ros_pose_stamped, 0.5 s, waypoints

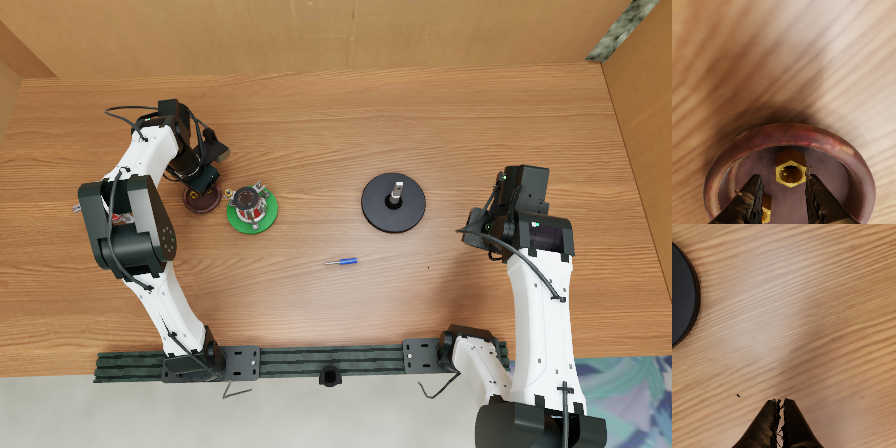R 223 -304 174, 31 -10 -95, -34 -94 -1, 0. L 409 296 34, 2 0 -100, -58 -81 -1, 23. Camera 4 -19 907, 32 0 -95, -3 -100 -1
right_pose: {position: {x: 0.2227, y: -0.3042, z: 0.1737}, orientation: {x: 0.972, y: -0.169, z: 0.163, w: 0.025}}
right_gripper: {position: 0.0000}
left_pose: {position: {x: 0.4089, y: 0.2959, z: 0.0335}, orientation: {x: -0.952, y: 0.307, z: -0.009, w: 0.004}}
left_gripper: {position: 0.0234}

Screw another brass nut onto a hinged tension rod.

right_pose: {position: {x: 0.2235, y: -0.3040, z: 0.1735}, orientation: {x: 0.972, y: -0.167, z: 0.167, w: 0.024}}
left_pose: {position: {x: 0.4070, y: 0.2950, z: 0.0210}, orientation: {x: -0.952, y: 0.307, z: 0.003, w: -0.003}}
left_gripper: {position: 0.0229}
